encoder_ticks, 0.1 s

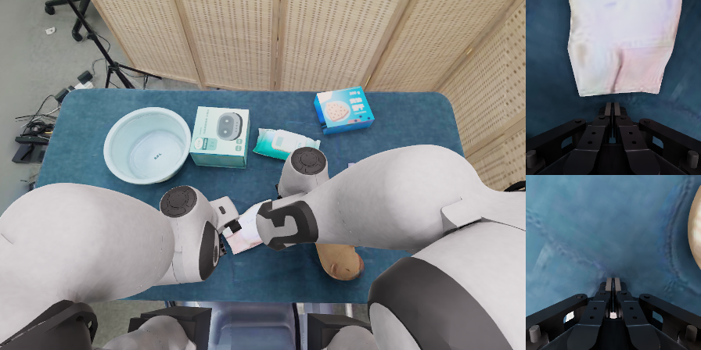R joints 18 17 7 -151 3 166 32, 379 -71 20, -3 4 -100, -83 -56 0, 1. L joints -6 7 -21 -169 -35 172 19, 269 128 21, -8 -9 -99, -83 -55 12, 1. Camera 155 -3 853, 37 1 -93, 5 -100 0
2250,2236,2126,333,2087,3942,2407,1,1974,2123,1808,124,1650,4008,2261,1

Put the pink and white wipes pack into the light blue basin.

2270,2229,2128,330,2086,3941,2435,0,1957,2131,1819,138,1680,4004,2224,0
